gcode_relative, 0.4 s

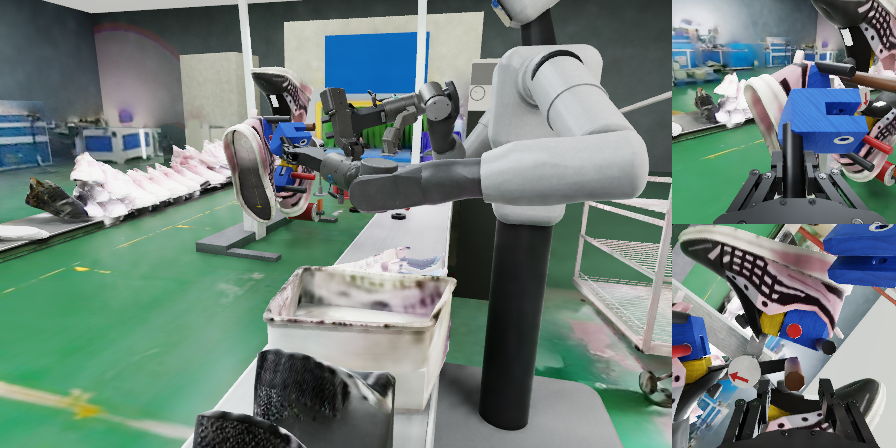R 465 102 288, 94 25 -24, 4 61 79, 40. L 487 293 251, 80 -58 15, -59 -81 0, 17. Camera 146 1144 328, 27 -93 -25, -96 -28 1

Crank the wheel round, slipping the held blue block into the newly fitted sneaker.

T1 G91 G1 X16.1 Y-1.6 Z1.5 A1.5 B0.1 C-0.2 S41.8
T2 G91 G1 X0.0 Y0.0 Z0.0 A0.0 B0.0 C0.0 S0.0
